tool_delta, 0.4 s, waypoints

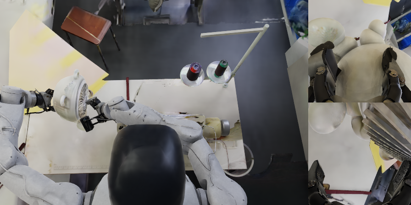R -306 1226 354, -65 74 17, -40 -52 75, 120. L -475 1211 406, 54 81 24, 21 -41 89, 72. Camera 1394, 0 95 31, 100 0 0

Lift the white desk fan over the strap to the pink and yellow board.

R506499500500502500501 L495505501499499501499
